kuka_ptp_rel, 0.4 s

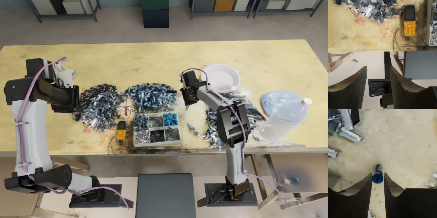R joints 20 126 100 -37 2 4, 473 -143 55, 44 12 -89, 27 -96 0, 17. L joints 10 86 111 -88 5 11, 277 350 316, 46 -1 -89, -3 -100 0, 35. Camera -86 -16 895, 53 1 -85, -1 -100 -2

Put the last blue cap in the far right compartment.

R: PTP_REL {A1 -0.05, A2 -0.24, A3 -0.20, A4 0.18, A5 -0.03, A6 -0.05}
R: GRIP(11.1)
L: GRIP(35.3)
